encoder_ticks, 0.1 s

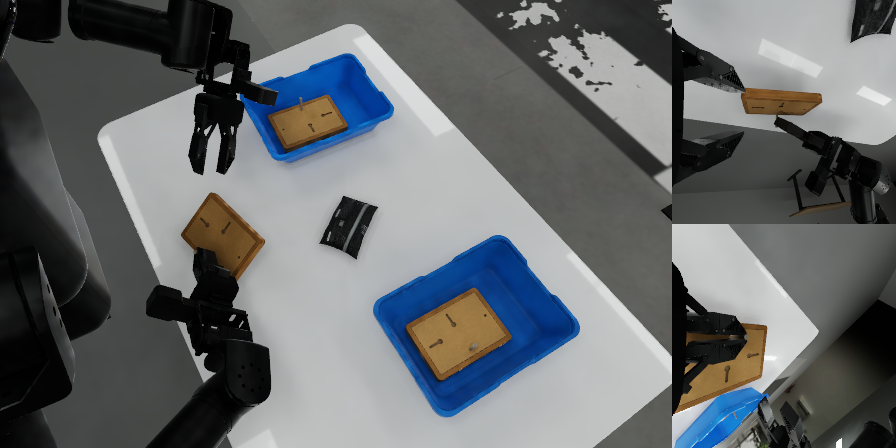R joints 13 -27 32 -86 48 -41 19, 173 66 54, 8 93 -37, 74 19 65, 6. L joints -30 52 -51 -106 8 63 -89, 260 176 139, -53 -49 -69, -71 -18 68, 56. Camera 203 -455 934, 24 43 -87, 87 -50 -1
2193,1739,2412,1068,2596,1584,2267,6,1705,2645,1466,843,2141,2760,1040,56

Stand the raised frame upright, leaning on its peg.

2202,1731,2414,1080,2714,1555,2117,0,1691,2651,1452,844,2153,2758,1049,56
